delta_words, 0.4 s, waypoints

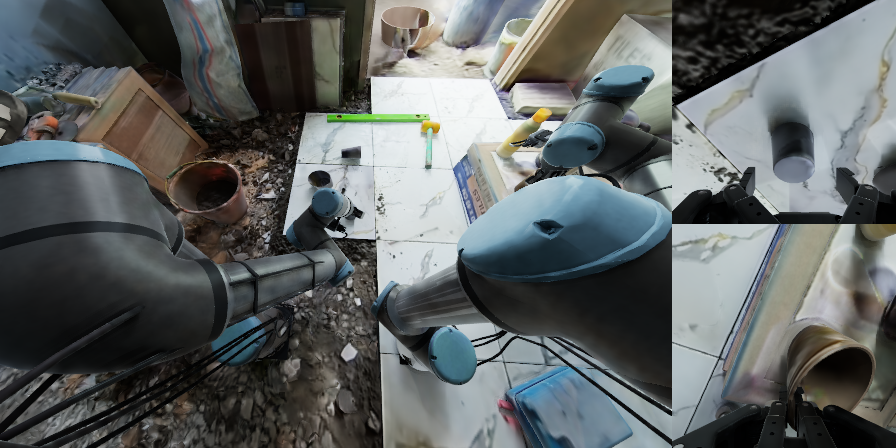R 633 503 348, 35 93 -14, 88 -27 39, 8. L 47 681 385, 25 87 43, -87 0 50, 82. Camera 758, -1 91 42, 100 1 0

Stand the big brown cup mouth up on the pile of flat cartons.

R left 1 down 10 tipaway 0 open 15 L right 0 tipaway 0
